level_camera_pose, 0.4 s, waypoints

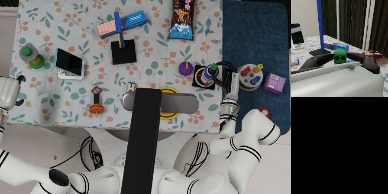R 259 1288 368, -79 -1 61, 61 0 79, 23, tips -4 80 128, -2 126 135, -12 91 82, -30 90 78, -49 95 76. L -448 1265 277, 30 93 22, 11 -26 96, 65, tips 16 55 135, 17 137 143, 22 87 83, 39 88 76, 57 95 71. Camera 1449, 0 98 20, 100 0 0
R565822342421499561561500579023t500500500i500500500m500500500r500500500l500500500 L388816319530593522511474596065t500500500i500500500m500500500r500500500l500500500

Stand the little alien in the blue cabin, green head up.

R565825342421499561561500579000 L388816319530593522511474596068t500501500
